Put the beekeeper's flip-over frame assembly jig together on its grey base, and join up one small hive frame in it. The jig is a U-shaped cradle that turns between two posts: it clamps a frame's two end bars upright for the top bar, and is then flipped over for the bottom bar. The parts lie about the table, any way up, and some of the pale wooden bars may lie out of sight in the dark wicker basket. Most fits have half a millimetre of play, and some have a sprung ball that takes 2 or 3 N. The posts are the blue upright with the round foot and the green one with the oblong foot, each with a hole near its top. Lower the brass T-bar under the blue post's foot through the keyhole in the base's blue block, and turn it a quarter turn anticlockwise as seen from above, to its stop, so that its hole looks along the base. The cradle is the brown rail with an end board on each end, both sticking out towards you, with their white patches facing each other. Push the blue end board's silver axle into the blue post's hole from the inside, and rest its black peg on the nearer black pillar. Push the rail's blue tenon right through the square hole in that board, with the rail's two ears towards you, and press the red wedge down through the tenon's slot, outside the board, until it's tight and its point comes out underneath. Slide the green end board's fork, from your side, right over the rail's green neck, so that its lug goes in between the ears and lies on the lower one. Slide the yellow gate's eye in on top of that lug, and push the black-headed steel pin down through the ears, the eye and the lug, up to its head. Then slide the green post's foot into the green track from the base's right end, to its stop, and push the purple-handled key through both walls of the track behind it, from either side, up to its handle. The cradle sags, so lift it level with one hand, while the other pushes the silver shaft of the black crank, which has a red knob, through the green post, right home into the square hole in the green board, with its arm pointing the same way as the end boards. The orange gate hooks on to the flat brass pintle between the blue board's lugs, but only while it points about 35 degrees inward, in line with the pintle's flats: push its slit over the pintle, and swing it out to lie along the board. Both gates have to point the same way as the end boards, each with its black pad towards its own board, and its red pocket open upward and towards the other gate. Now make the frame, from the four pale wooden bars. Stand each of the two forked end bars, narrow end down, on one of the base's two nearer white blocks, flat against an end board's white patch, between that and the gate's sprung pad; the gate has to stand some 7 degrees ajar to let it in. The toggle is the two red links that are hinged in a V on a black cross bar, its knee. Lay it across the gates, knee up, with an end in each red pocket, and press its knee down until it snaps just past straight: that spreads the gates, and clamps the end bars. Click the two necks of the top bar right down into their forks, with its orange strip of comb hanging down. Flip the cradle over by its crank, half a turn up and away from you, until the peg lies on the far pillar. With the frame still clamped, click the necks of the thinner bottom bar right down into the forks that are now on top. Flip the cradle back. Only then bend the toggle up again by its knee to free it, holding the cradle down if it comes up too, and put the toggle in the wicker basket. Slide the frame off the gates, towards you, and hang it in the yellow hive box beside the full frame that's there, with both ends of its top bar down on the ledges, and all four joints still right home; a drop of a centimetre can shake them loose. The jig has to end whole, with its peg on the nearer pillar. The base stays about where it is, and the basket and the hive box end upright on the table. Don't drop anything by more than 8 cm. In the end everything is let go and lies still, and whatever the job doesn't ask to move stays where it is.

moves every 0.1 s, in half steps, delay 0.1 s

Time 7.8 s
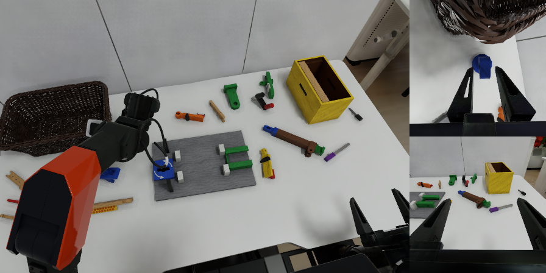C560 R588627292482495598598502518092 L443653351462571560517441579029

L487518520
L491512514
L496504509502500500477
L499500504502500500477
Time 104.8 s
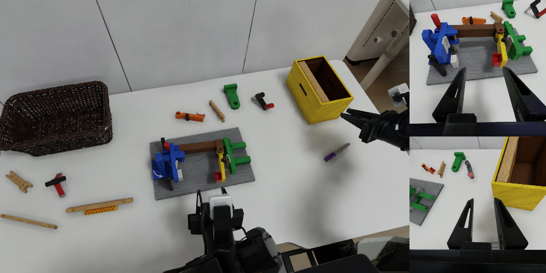C560 R593631347447540575585521549027 L502641300489538592599504510050

R604582548488514481500 L395474540475496456500
R601588543488512481500 L386460536483498447500
R596590538487508483500 L383450528490502444500
R586584529488506487500 L386438506502508445500
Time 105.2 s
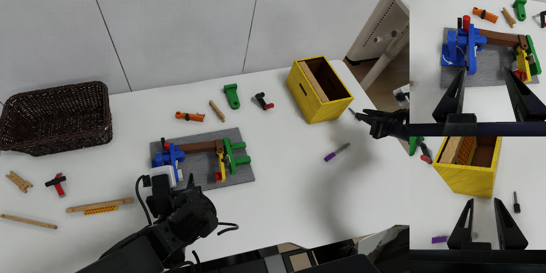C560 R613644356460551577591508542027 L484636307505554584596474511050

R575580521488506489500 L389428494512508447500
R559570513490506492500 L400424472522512456500
R547558508491504494500 L409422459531512464500
R528534504495502497500 L428434447534512475500
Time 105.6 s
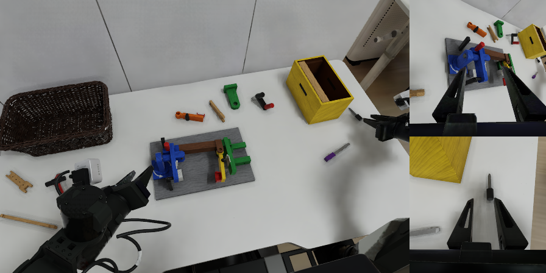C560 R626657360467558575592502539027 L465622304532541585582442497050

R512516503 L442444446534510483500
R502508500 L460460448527508490500
L469468454524506495500
L486482472515504499500
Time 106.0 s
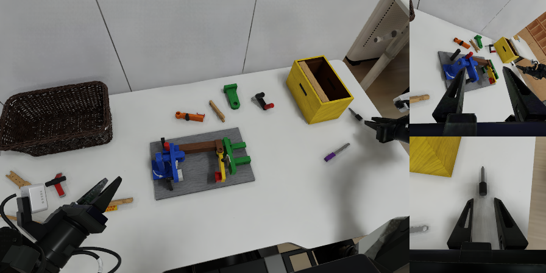C560 R628660360468559574593502538027 L456612295543519588573436478050

L492496490
hold
hold
hold
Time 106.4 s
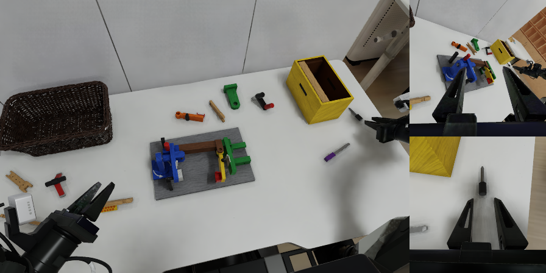C560 R628660360469559574593502538027 L455610293544515589573436475050

hold
hold
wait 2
R494510511
R487522520
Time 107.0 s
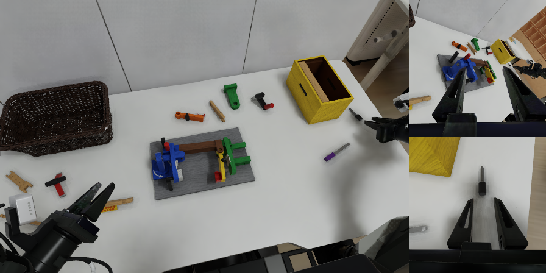C560 R629660360469559574593501537027 L455611293544515589573437475050

R484526525
R480528526
R483522521
R486518517
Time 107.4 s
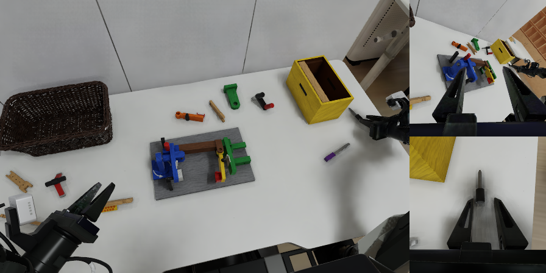C560 R627664365470559575593501537027 L455611293544515589573437475050

R492508510500498500478
R495504505500498500478
R496500501500500500490
R496500501500500500493
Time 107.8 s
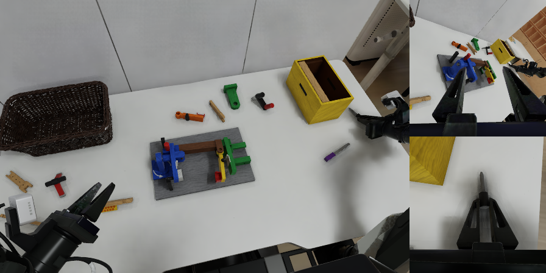C560 R626666367469559574593501537013 L455611293544515589573437475050

R496500501500500500493
R496500501500498502494
R498486500
R498474500
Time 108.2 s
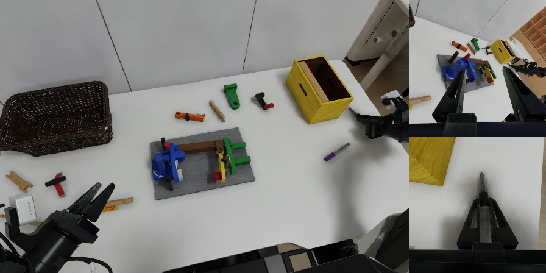C560 R626666367469560574593502537013 L455611293544515589573437475050

R500464500
R502458502
R502470502
R500484502
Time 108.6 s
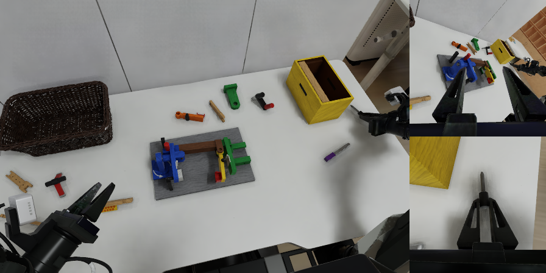C560 R626661366468560573593503538013 L455611293544515589573437475050

R498494500
R498496500
R500496500
R500496500
R500496500
hold
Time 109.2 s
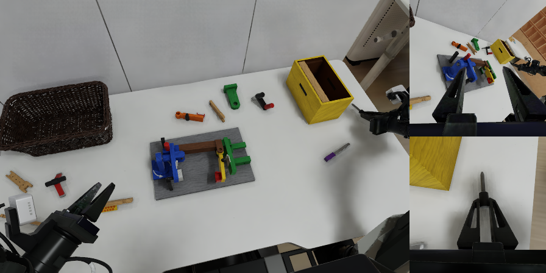C560 R626660366468560574593503538013 L455611293544515589573437475050

hold
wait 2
R503468505
R508436510
R505400515503500495490
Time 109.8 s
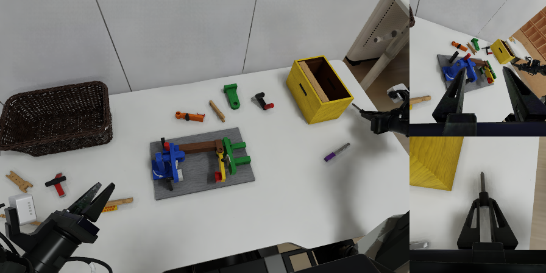C560 R626658366468561572592504538013 L455611293544515589573437475050

R497386514504498493490
R457398517504480480490
R425416522505466468490
R394442524504456462490
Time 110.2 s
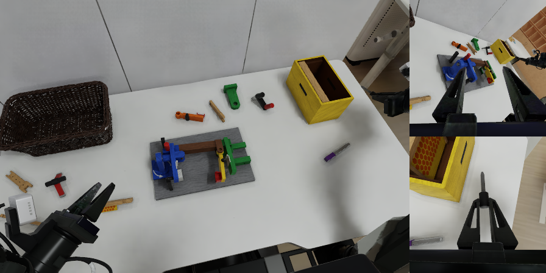C560 R622639369467563570589496545013 L455611293544515589573437475050

R381460521505452458490
R376478514505450458490
R375488509505448460490
R379494502505448460490
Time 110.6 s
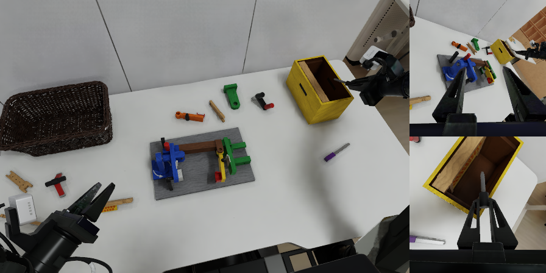C560 R601633372465571561564470571012 L455611293544515589573437475050

R380496498507446461490
R381500490506446462490
R384502487508448463490
R385504481508446463490
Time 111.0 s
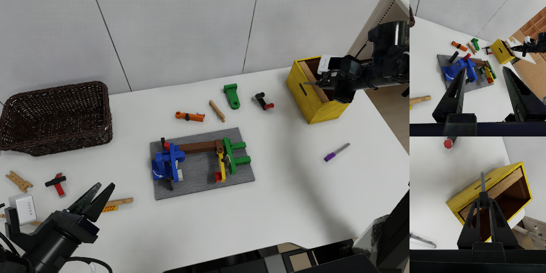C560 R579631371466578553523453585012 L455611293544515589573437475050

R387504475508446463490
R390504470510446463490
R391504464510446463490
R397504457510446465490
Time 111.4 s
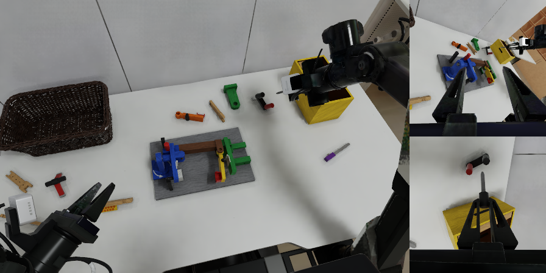C560 R559631366469583546477446581012 L455611293544515589573437475050

R398502453512444466490
R403502448512446466490
R403500446514446466490
R409500441514444466490
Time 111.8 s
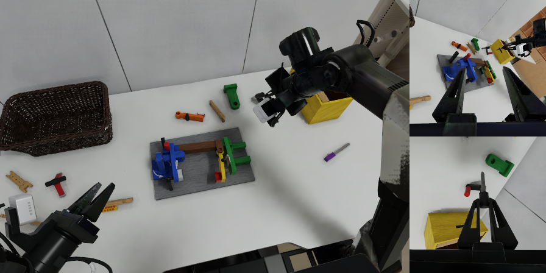C560 R541630357474586543436451559012 L455611293544515589573437475050

R412500435514444466490
R419500433515446469490
R419498431515444469490
R430498429515448469490
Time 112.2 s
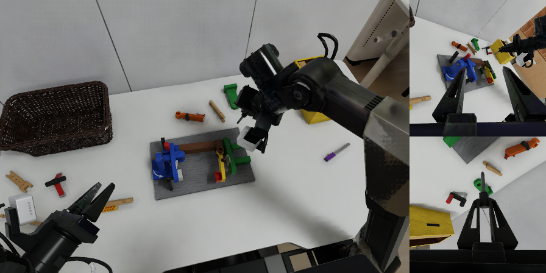C560 R525630345478587543409465523012 L455611293544515589573437475050

R433498432516450473490
R446508439513458476490
R456514447511466480490
R476520470505482489490
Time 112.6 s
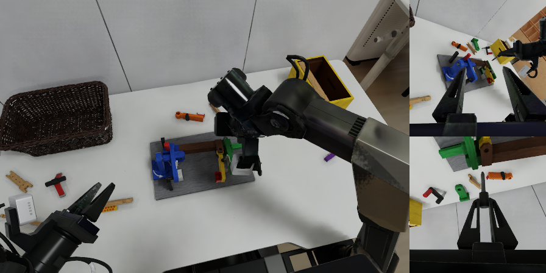C560 R514629333479587546402482490012 L455611293544515589573437475050

R488524487
R498518498
R502510500
hold
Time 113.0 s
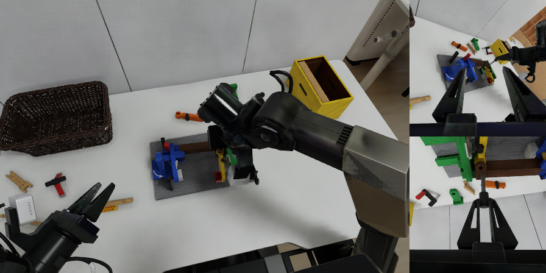C560 R512633330480587545402486484012 L455611293544515589573437475050

hold
hold
hold
hold
hold
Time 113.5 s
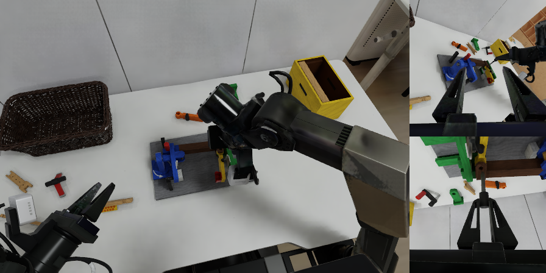C560 R512633330480587545402486484012 L455611293544515589573437475050

R500502502
R500506500502500500490
R502506500
R502506498
R500500500
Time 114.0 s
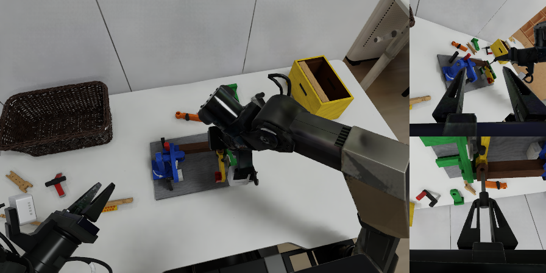C560 R512634330480586546402486484012 L455611293544515589573437475050

hold
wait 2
R500500500502500498490
hold
R498504498
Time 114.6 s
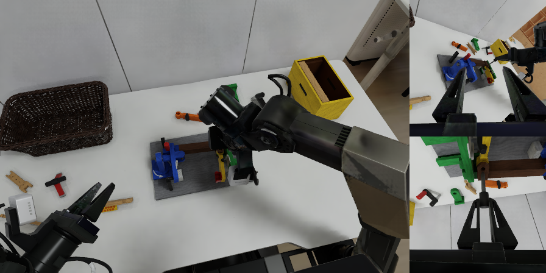C560 R512634330481586547402487484012 L455611293544515589573437475050

R498506498
R498508498
R498508498
R498510498
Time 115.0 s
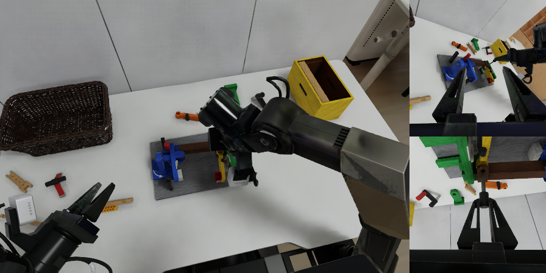C560 R512635330480586547402487484012 L455611293544515589573437475050

R498508498
R498510500
R498514500
R498516500
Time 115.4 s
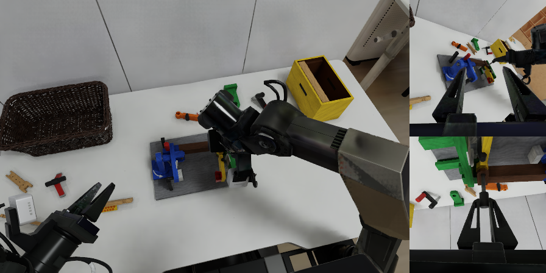C560 R512637330481586547402487484012 L455611293544515589573437475050

R498516498
R497514497
R498514498
R498514500
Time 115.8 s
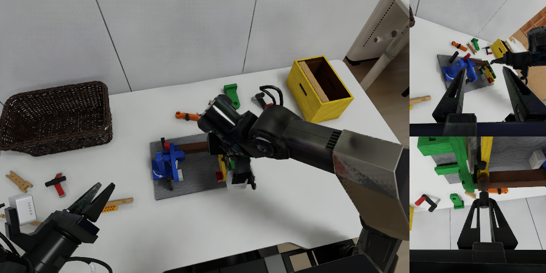C560 R511640330481586547402487484012 L455611293544515589573437475050

R498516500
R498514498
R497516497
R497518497
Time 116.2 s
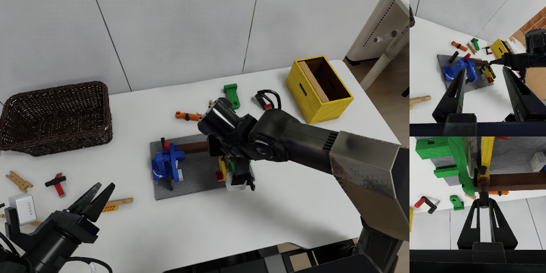C560 R511641330480586548402486484012 L455611293544515589573437475050

R497518497
R498516498
R498514500
R498514498
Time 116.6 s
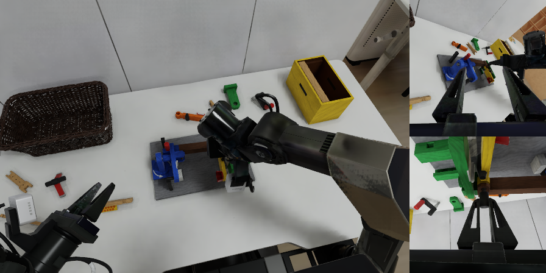C560 R511643330480585548402486484012 L455611293544515589573437475050

R498514498
R498514498
R498514498
R498512498
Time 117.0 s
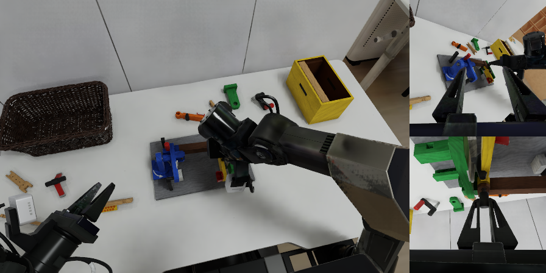C560 R511643330480585548402486484012 L455611293544515589573437475050

R497512497
R498512498
R498512498
R498510498
R498510498
R498512498
R498510500500500500490
R498510500
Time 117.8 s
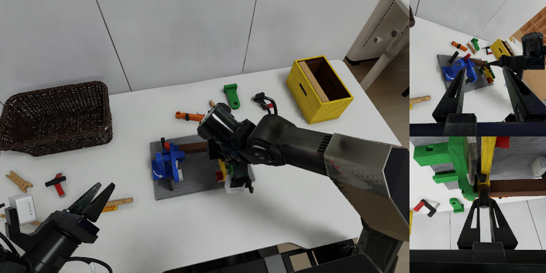C560 R511645330480585548402486484012 L455611293544515589573437475050

R498508500
R498508500
R498510498
R498508498
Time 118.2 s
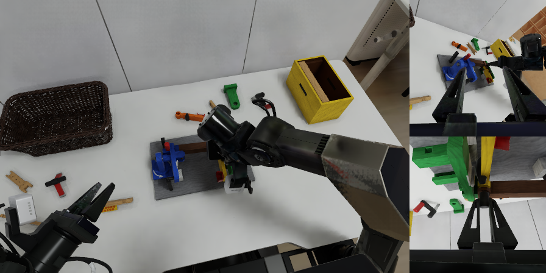C560 R511646330480585549402486484012 L455611293544515589573437475050

R498508498
R498508498
R498508498
R498506498
R498506498
R498506498
R498508498
R498504500500500500514
R500500500500500500512
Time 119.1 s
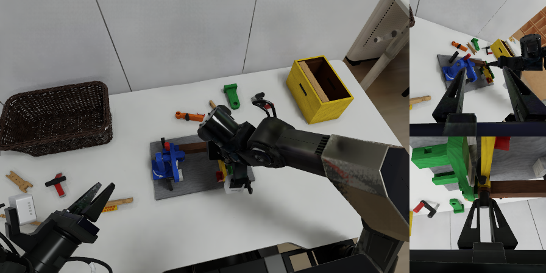C560 R511646330480585549402486484013 L455611293544515589573437475050

R504482491500500500508
R510454484
R509450498501516513500
R505450515501534525500
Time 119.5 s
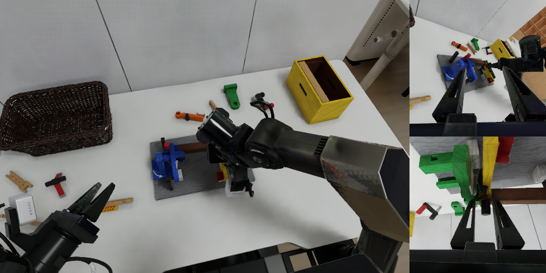C560 R512646328482586547402486487022 L455611293544515589573437475050

R502462537499546533500
R503474550498554536500
R504480558500556539521
R506484559498556536521
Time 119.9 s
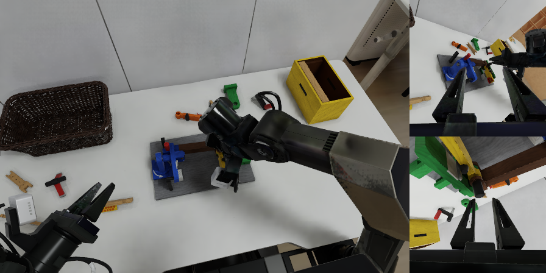C560 R510641333478583551409464519027 L455611293544515589573437475050

R507484559496554538511
R507484561498554538500
R509486559498554538500
R510488557497554540500
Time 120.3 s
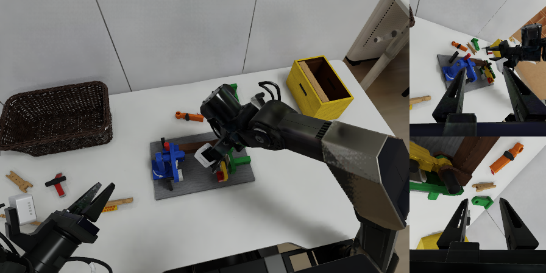C560 R510640343478580556435445553043 L455611293544515589573437475050

R513492560497554540500
R515496561497554540500
R516500559497552540500
R518504559497552540500
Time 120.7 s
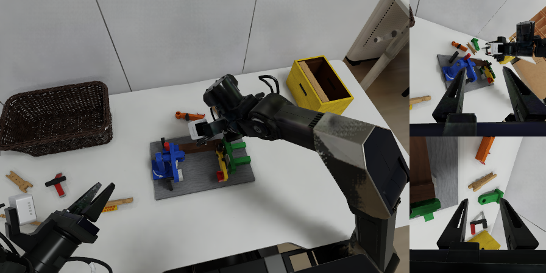C560 R511641353477576561478435573043 L455611293544515589573437475050

R520506558497552540500
R524512557495550540500
R526516557497550542500
R528518557497550542500
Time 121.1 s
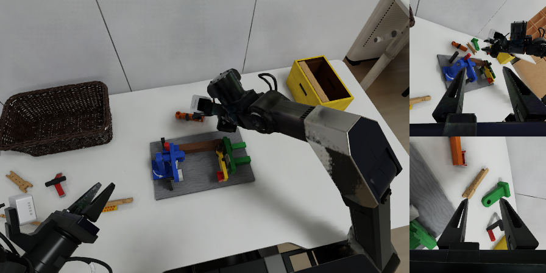C560 R512644363478572566525439575043 L455611293544515589573437475050

R529524554496550544500
R532526552496550544500
R534528549496548544500
R537528547498548545500
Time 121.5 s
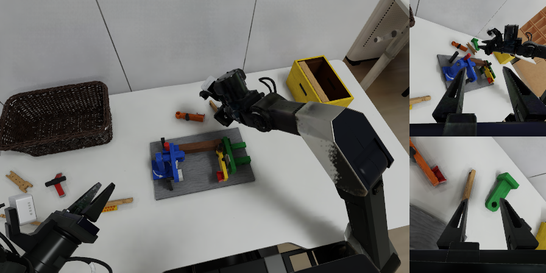C560 R516650372479568571567458561043 L455611293544515589573437475050

R539528545498546545500
R540526544499546543500
R537522537498540536500
R534516532499532533500
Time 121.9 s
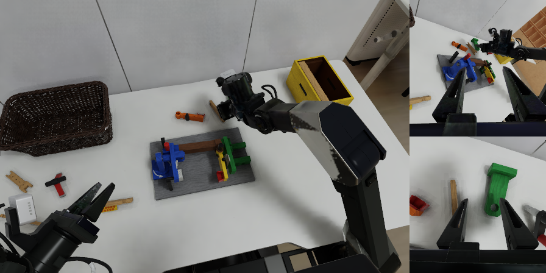C560 R521657379481563575592486536043 L455611293544515589573437475050

R529508525501524525500
R526502520502518517500
R516494512502510509500
R510488508503506503500
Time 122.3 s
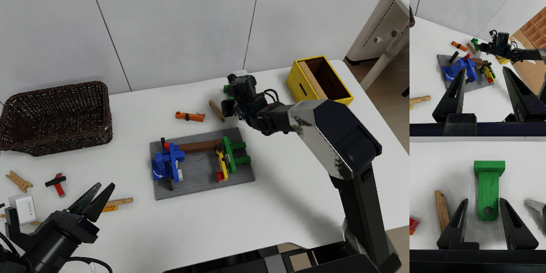C560 R524661383482562577598501522043 L455611293544515589573437475050

R508484508
R508484508
R507484506
R509484506
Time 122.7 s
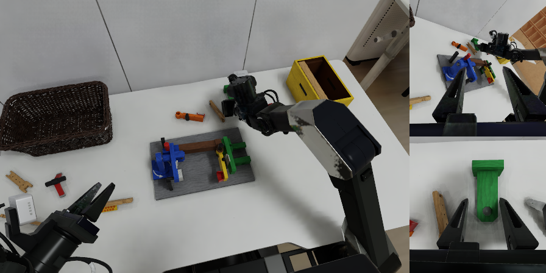C560 R525662383483561577598501521043 L455611293544515589573437475050

R507486506
R505492505
R502492502
R502494500
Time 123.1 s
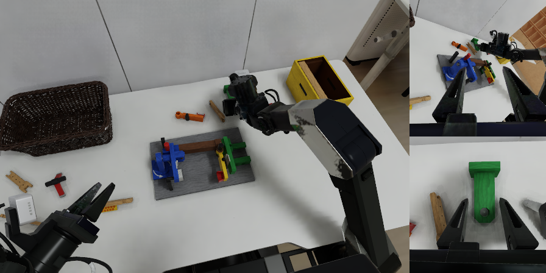C560 R525661383484561577598501520043 L455611293544515589573437474050

R500496500
hold
hold
hold
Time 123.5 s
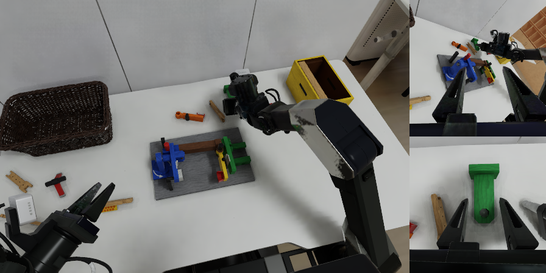C560 R526660384483561578598501520043 L455611293544515589573437474050

R499508512
R496514526502500500500
R497520532
R496532528
R495530521
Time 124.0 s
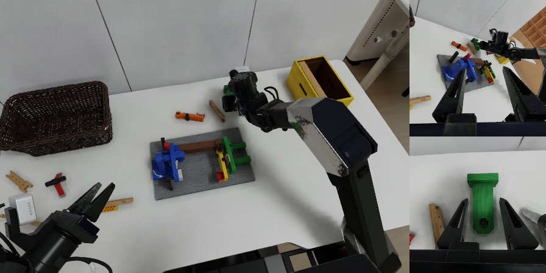C560 R525661388484559579598502519043 L455611293544515589573437474050

R496524518
R498516510498498500475
R499508504498498500475
R500504500498500500486
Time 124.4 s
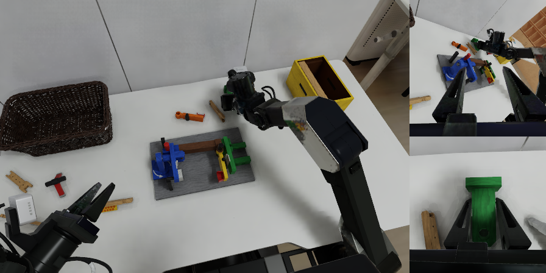C560 R525664391483559579598502519031 L455611293544515589573437474050

R500504500500500500489
R498504500500498500489
R498504500500498500489
R500490500
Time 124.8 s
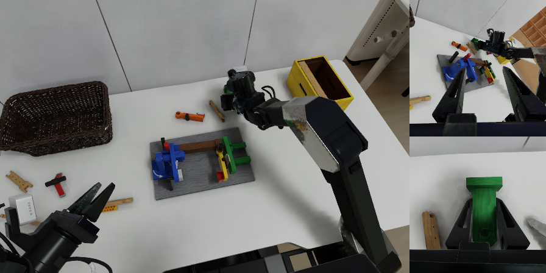C560 R524664391483559579598502520030 L455611293544515589573437474050

R500474500
R500466500
R500460500
R500466502
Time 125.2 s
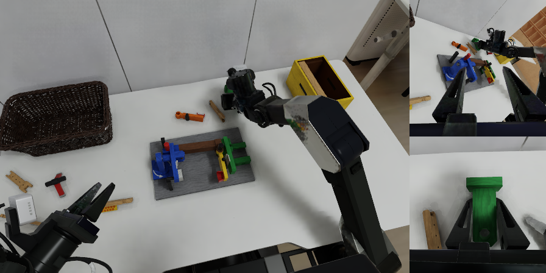C560 R525662390484561578598501520030 L455611293544515589573437474050

R500480502
R500490502
R498494500
R498494500
